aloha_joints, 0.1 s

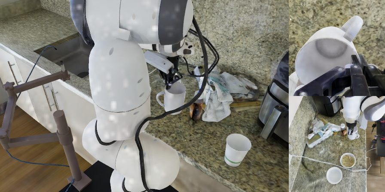R joints 10 -5 15 -138 1 135 28, 443 201 182, 0 2 -100, 11 99 2, 5. Camera -265 -279 816, 59 51 -63, 65 -76 0
[0.167, -0.079, 0.255, -2.405, 0.023, 2.348, 0.493, 0.06]

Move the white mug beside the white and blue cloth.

[0.186, 0.043, 0.278, -2.220, -0.036, 2.265, 0.505, 0.00]
